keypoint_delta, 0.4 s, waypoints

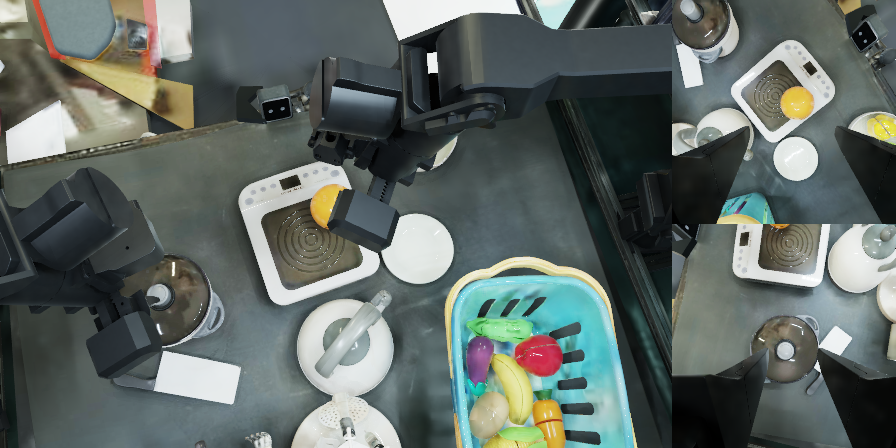R -204 611 136, 30 94 15, 47 -1 -88, 44. L 33 601 246, -32 95 1, 32 9 94, 78. Camera 781, 1 95 31, 100 -1 0

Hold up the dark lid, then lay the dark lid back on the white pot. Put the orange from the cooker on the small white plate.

R496528503473509491478508484 L463533507554505501524513503
